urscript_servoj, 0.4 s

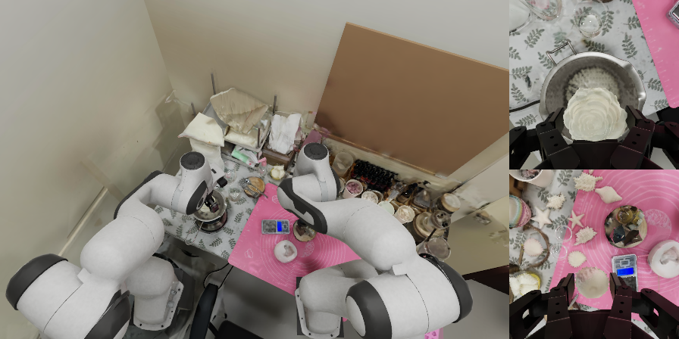R joints 17 -26 -1 -162 0 135 65, 336 -209 189, 0 0 -100, -100 6 0, 42. L joints -5 -30 -27 -164 -19 135 -16, 291 142 174, 0 1 -100, -71 -70 0, 71. Camera -113 -44 1244, 46 1 -89, 5 -100 2
servoj([0.3044, -0.4606, -0.0162, -2.8217, -0.0028, 2.3622, 1.1335]) # right
rq_move(130) # right
servoj([-0.0957, -0.5275, -0.4757, -2.8612, -0.3281, 2.3527, -0.2732]) # left
rq_move(42) # left

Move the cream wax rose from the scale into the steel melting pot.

servoj([0.3036, -0.4606, -0.0162, -2.8217, -0.0028, 2.3617, 1.1335]) # right
servoj([-0.0935, -0.5076, -0.4660, -2.8597, -0.3248, 2.3748, -0.2396]) # left
rq_move(105) # left
